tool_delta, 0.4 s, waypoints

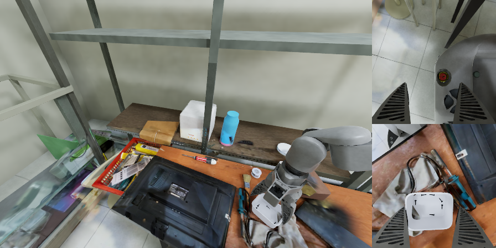R 315 606 281, -1 100 1, -62 -2 79, 119. L -253 870 92, 0 99 14, 100 0 0, 119. Base. Camera 657, 0 59 81, 100 0 0

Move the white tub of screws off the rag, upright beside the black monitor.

R501496507500500500500 L500499500500500500500 B500500500
